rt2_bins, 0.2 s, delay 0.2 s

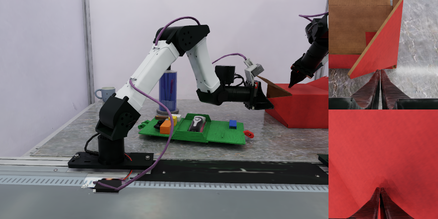R 418 -302 142, 66 3 -75, -56 -66 -51, 0. L 325 -192 81, 3 -100 -3, -100 -3 -1, 0. Camera -551 157 300, 96 4 -26, 4 -100 0

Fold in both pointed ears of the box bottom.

0 128 128 128 129 128 128 255 131 124 128 128 128 138 255
